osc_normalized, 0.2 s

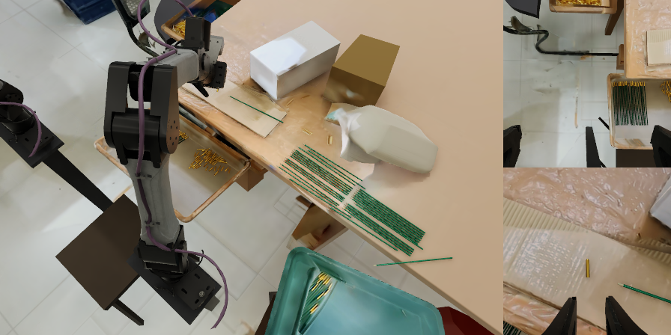R 434 -26 94, 51 27 -82, 47 -88 0, 19. L 282 343 317, 48 -1 -88, 1 -100 2, 90. Camera 12 -519 785, 35 29 -89, 64 -77 0

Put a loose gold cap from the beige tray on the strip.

done
